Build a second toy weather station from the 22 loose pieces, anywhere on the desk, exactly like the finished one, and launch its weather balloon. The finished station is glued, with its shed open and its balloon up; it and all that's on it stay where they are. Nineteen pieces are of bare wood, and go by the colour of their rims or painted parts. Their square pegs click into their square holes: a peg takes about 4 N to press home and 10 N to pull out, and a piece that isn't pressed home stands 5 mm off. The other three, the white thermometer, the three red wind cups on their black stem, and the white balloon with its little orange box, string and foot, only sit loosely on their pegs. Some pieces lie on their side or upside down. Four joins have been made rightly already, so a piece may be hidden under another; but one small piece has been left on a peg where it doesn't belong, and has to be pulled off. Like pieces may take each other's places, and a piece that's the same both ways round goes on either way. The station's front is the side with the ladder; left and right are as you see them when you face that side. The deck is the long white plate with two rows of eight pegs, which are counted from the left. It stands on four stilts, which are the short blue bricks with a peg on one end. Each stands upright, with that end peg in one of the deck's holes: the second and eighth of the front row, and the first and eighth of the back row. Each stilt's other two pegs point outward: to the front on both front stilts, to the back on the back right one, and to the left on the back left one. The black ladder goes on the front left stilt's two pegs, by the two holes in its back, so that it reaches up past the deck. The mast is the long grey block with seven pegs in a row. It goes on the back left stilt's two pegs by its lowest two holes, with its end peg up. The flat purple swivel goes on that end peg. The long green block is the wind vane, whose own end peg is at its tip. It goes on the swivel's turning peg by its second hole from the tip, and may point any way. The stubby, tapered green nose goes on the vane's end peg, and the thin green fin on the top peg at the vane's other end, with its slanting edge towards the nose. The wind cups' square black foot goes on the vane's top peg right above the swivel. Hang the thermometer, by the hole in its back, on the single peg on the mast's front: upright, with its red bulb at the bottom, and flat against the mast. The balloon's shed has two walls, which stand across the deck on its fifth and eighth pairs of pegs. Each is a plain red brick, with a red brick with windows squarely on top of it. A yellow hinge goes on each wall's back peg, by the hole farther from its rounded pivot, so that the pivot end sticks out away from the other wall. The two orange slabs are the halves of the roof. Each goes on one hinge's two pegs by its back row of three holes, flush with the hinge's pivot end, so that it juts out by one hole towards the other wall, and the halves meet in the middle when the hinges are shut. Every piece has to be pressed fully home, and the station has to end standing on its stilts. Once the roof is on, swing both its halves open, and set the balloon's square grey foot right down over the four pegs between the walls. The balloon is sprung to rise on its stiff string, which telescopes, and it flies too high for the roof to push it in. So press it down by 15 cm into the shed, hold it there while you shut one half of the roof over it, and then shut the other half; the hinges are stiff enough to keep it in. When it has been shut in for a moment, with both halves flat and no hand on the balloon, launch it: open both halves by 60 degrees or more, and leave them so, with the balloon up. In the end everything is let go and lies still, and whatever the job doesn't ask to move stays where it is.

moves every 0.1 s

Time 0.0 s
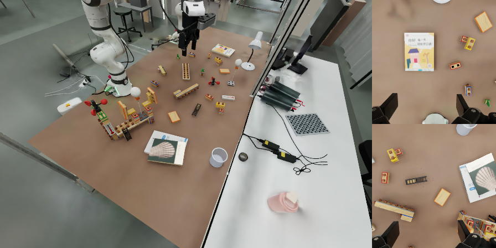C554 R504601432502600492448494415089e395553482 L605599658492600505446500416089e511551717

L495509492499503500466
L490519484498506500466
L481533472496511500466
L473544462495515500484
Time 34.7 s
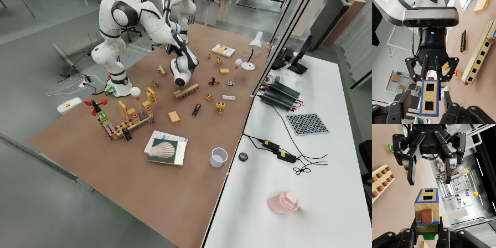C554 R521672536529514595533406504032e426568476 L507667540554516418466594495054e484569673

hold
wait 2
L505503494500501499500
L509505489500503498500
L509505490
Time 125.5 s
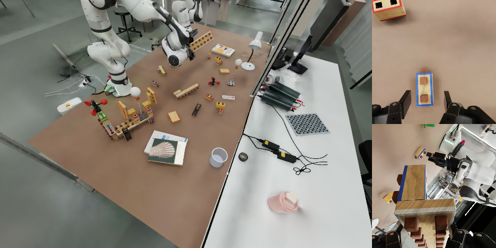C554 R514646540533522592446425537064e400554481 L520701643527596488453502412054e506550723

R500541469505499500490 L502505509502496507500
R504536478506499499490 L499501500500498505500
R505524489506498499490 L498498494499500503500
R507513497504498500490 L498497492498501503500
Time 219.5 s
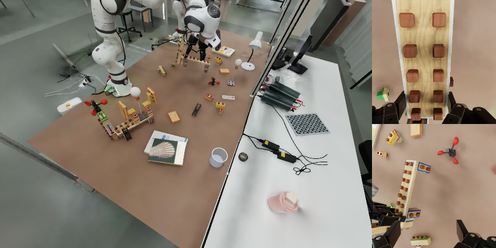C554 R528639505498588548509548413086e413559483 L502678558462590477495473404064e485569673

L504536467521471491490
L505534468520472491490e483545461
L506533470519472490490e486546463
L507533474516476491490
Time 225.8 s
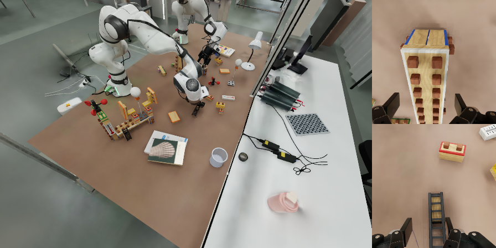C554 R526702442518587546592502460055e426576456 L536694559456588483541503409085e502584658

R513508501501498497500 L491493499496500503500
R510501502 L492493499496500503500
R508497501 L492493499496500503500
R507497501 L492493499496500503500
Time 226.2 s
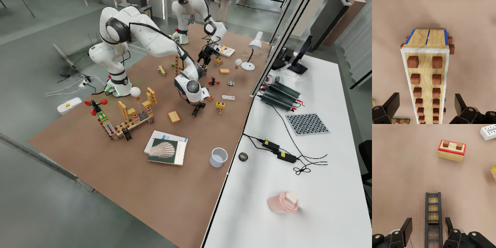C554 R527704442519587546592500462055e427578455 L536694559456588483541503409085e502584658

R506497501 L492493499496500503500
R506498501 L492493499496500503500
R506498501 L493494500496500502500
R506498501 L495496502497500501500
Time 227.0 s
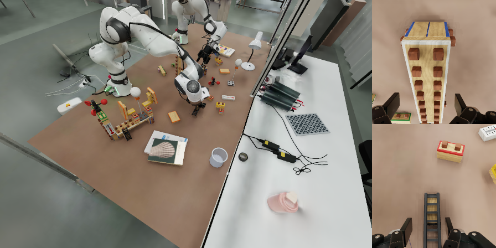C554 R528704442519587546592500462055e427578455 L534692558453586480540501408085e502583659

R504499502
R504499502
R504499501 L502500500
R504499501 L502499500
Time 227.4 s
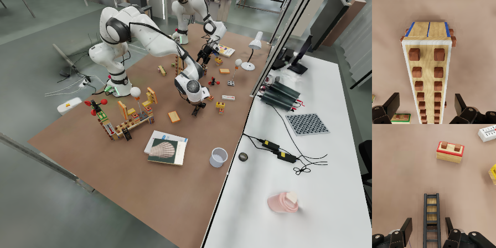C554 R528703442519587546592500461055e427578455 L534692558454587480541500409085e501583659

R503500501
R502500502
R502500502
R502500502
R502500501
R502500501
R502500501
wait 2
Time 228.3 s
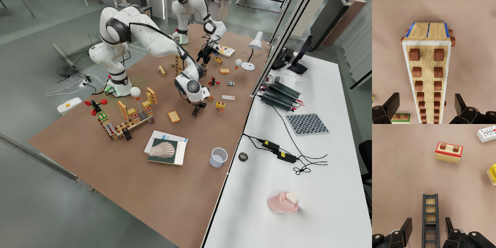C554 R529703442520586546592500461055e427578455 L534692558454587480541500409085e501582659

hold
hold
hold
hold
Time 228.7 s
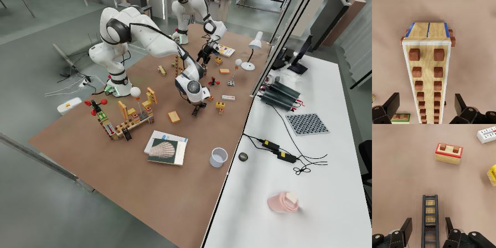C554 R529703442520586547592500461055e428579455 L534692558454587480541500409085e501582659

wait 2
R501508504 L496508498
R503516508 L493515496
R505523511 L490522495
R507527512 L489527493
R508525510 L491527493
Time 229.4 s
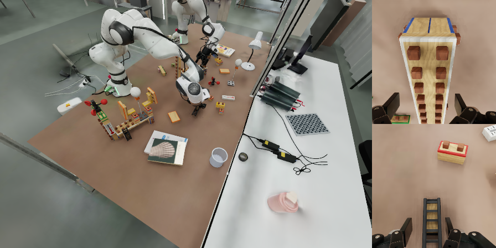C554 R529709446518586548592501462055e430581455 L531696558454586479541500409085e500584658

R508522508 L492525493
R507515505 L495520494
R506511503 L497516494
R505506501 L500511494
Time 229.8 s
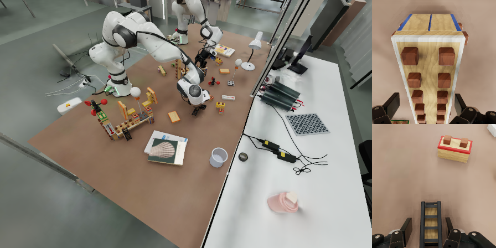C554 R530714449518586548593502462055e432584454 L528701557454586480541500409085e499586657

R504504500 L501508494
R503502499 L502506495
R503501499 L502506495
R503501499499501499460 L502506495500501500460
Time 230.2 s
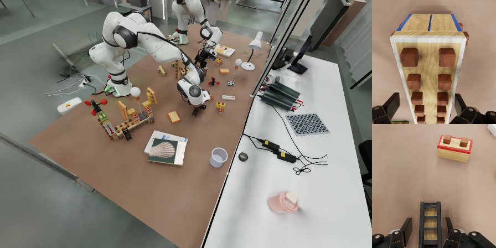C554 R531715449518586548592501462054e433584454 L528701557454586480541500409084e499586656

R503501499499501499460 L502506495500501500460
R502501499499501499460 L502506495500501500460
R501501499499501499462 L501506495500500500460
R501502499499501499469 L501506495500500500460
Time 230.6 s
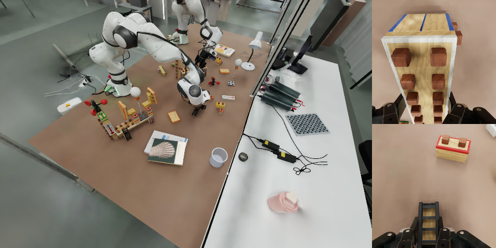C554 R531715448519586548592501462032e433584454 L528701557454586479541500409064e499586656

R501502500499501500469 L501506495500500500460
R500501500499501500469 L501506495500500500460
L501506495
L501506495
L501506495
L501506495
R500497500 L501506495
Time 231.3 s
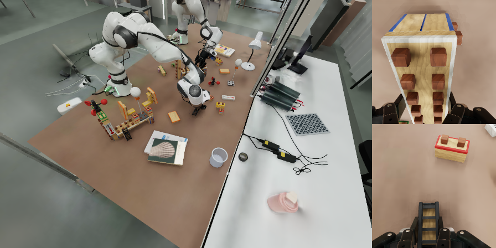C554 R532715448520586547592500461032e433584454 L528701557454586479541500409064e499586656

R499492500 L501506495
R498486500 L501506495
R498481500 L501506495
R497479499 L501506495
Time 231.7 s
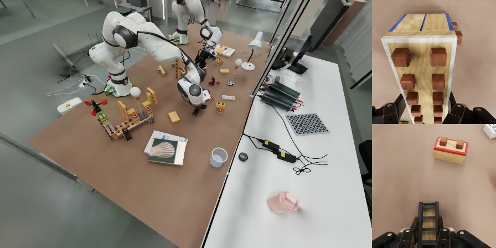C554 R532713448520586547592499461032e432584455 L528701557454586479541500409064e499586656

R496478500 L501506495
R494479501 L501506495
R493481502 L501506495
R492482502 L501506495
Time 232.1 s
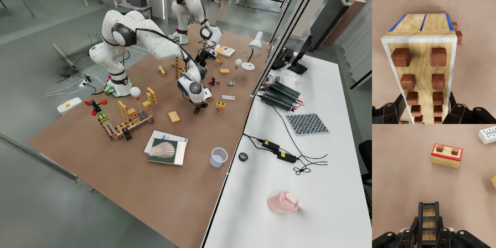C554 R534709448521586546592498461032e431582455 L528701557454586479541500409064e499586656

R491485502 L501506495
R491485502 L501506495
R490485502 L501506495
R490487502 L501506495
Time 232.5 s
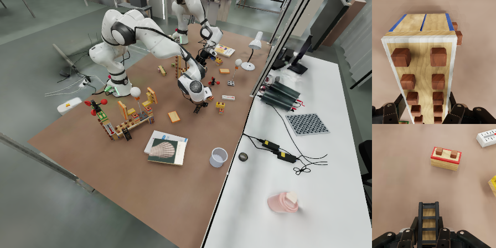C554 R534707448521586547592498461032e431581456 L528701557454586479541500409064e499586656

R490488501 L501506495
R489490501 L501506495
R489491501 L501506495
R489492501 L501506495
R489492501 L501506495
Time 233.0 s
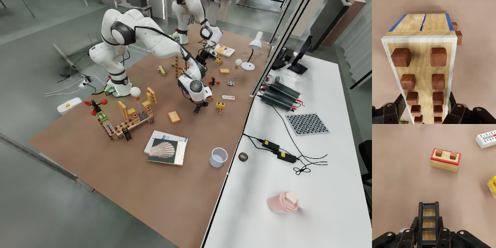C554 R534707448521586547592498461032e431580456 L528701557454586479541500409064e499586656

R489492501 L501506495
R490493501 L501506495
R491495500 L501506495
R493497499 L501506495
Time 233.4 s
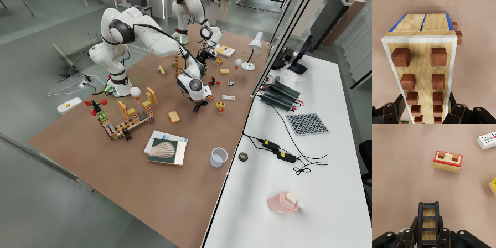C554 R532705449520586547592500460032e429579457 L528701557454586479541500409064e499586656

R495500499 L501506495
R497501499 L501506495
R498501499 L501506495
R498501498 L501506495
R498501498 L501506495
R498501498 L501506495
R498501499 L501506495
R498501499 L501506495
R498501499 L501506495
R498501499 L501506495
R498501499 L501506495
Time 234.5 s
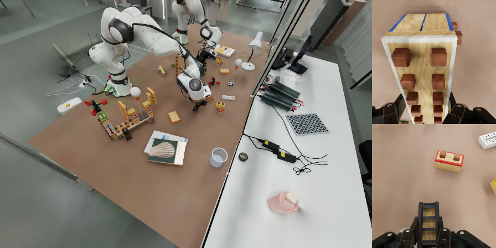C554 R531705448520586547592500460032e429579457 L528701557454586479541500409064e499586656

L501506495
L501506495
L501506495
L501506495
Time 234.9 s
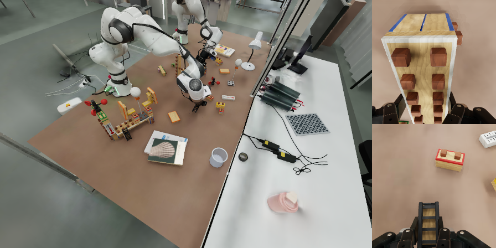C554 R531705448519586547592501461032e429579457 L528701557454586479541500409064e499586656

L501506495
R499497507502504503490 L500503498
R498495513504508507490 L499500501
R496492523507514513490
R496490530508518517490
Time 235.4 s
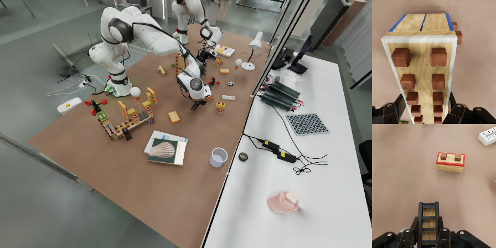C554 R530703452516585550587511452032e429578458 L528701557454586479541500409064e499586656

R496489536509521521490
R496488539509523523490
R495488539509524524490
R496488538508525525490
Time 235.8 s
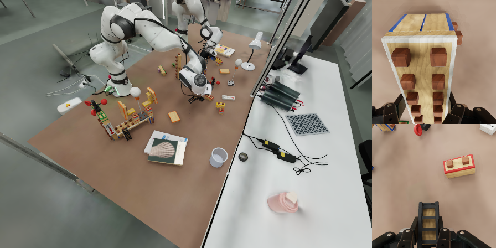C554 R527700465507583555568537436032e429576461 L528701557454586479541500409064e499586656

R497488538508525525490
R498487539508526525490
R500487539508526526490
R501487540508526526490
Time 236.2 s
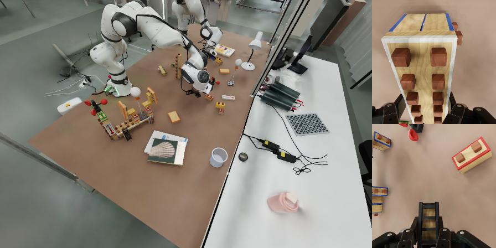C554 R523696477497580560535557425032e430575465 L528701557454586479541500409064e499586656

R502489540507525526490
R503492540506525526490
R503496540505524527490
R503499540505524528490
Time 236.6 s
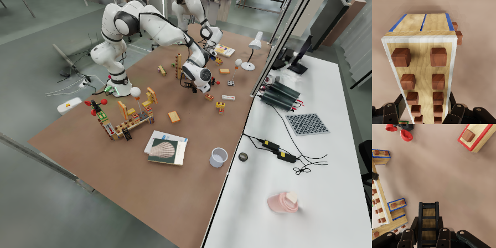C554 R520693489489576565497565424032e431575468 L528701557454586479541500409064e499586656

R504503541505523528490
R505508541504523528490
R506513541504522529490
R507517541503522530490
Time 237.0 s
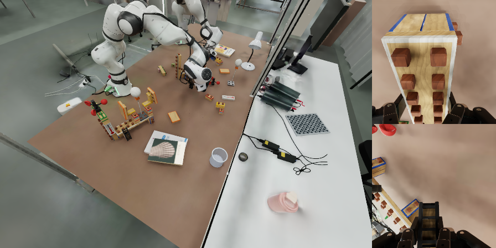C554 R516694501481570569460559430032e434576471 L528701557454586479541500409064e499586656

R508519541503522530490
R509519541502521530490
R509519541502520531490
R508519542501520531490
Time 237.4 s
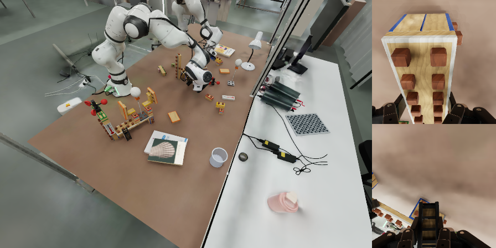C554 R514697513474563573429539441032e438581474 L528701557454586479541500409064e499586656

R509518541501519531490
R509518540500518531490
R509518537500516527490
R509519534499514524490
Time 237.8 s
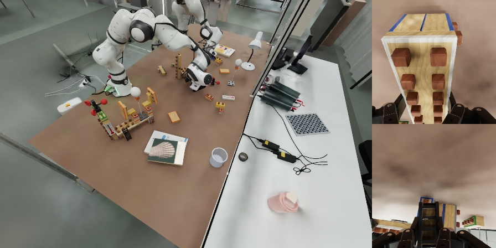C554 R512701525467555577412512454032e443586476 L528701557454586479541500409064e499586656

R508523530500510517490
R506526528501507511490
R508521520502504505490
R511516512502503502490
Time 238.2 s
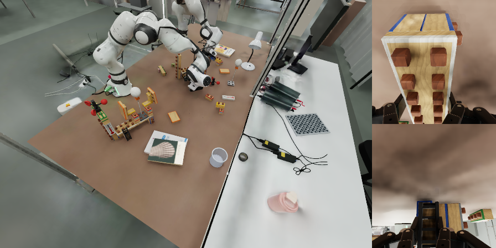C554 R509706532464551578409499458032e445589478 L528701557454587479541500409064e499586656

R515511506501503500490
R516508504501504499490
R515507504501503498490
R514507504501503498490
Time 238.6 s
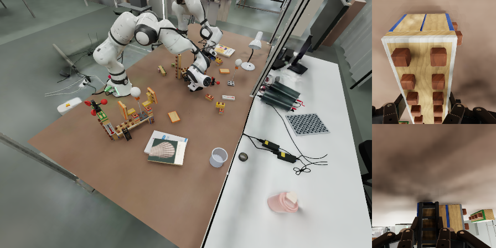C554 R509706532464551578409499459032e446590478 L528701557454587479541500409064e499586656

R514507504501503498490
R514507504501503498490
R514507504501503498490
R514507504501503498490
R512508504
R508508503
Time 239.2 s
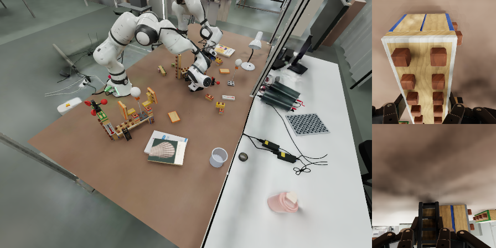C554 R512707533466551579408499461032e446591479 L528701557454587479541500409064e499586656

R505506502
R502504501
hold
hold
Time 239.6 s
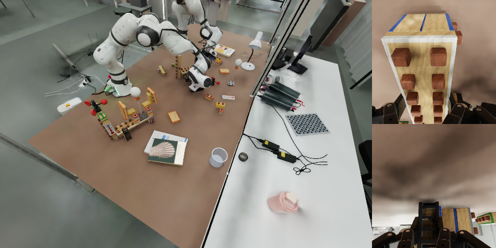C554 R513708533467551579408499461032e447592479 L528701557454587479541500409064e499586656

hold
hold
hold
hold
hold
